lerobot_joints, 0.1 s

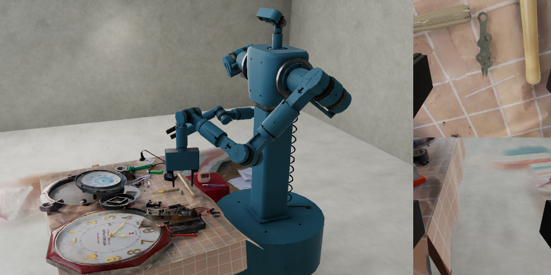R joints 69 -89 75 116 -30 -29 -153, 386 -419 99, 94 1 -35, 2 -100 1, 72. L joints -127 -104 150 -78 -26 107 37, 473 85 52, 0 0 -100, -97 23 0, 72. Camera 945 1678 867, -32 -88 -34, -94 34 0
{"right_j1.pos": 69.2, "right_j2.pos": -88.8, "right_j3.pos": 75.3, "right_j4.pos": 116.4, "right_j5.pos": -29.9, "right_j6.pos": -29.3, "right_j7.pos": -153.3, "right_grip.pos": 100, "left_j1.pos": -127.0, "left_j2.pos": -104.2, "left_j3.pos": 150.4, "left_j4.pos": -77.9, "left_j5.pos": -26.4, "left_j6.pos": 107.1, "left_j7.pos": 36.9, "left_grip.pos": 100}

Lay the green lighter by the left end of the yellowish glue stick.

{"right_j1.pos": 69.1, "right_j2.pos": -89.1, "right_j3.pos": 75.3, "right_j4.pos": 116.1, "right_j5.pos": -30.1, "right_j6.pos": -29.0, "right_j7.pos": -153.3, "right_grip.pos": 100, "left_j1.pos": -127.4, "left_j2.pos": -104.2, "left_j3.pos": 150.4, "left_j4.pos": -78.4, "left_j5.pos": -26.7, "left_j6.pos": 107.6, "left_j7.pos": 37.0, "left_grip.pos": 99}
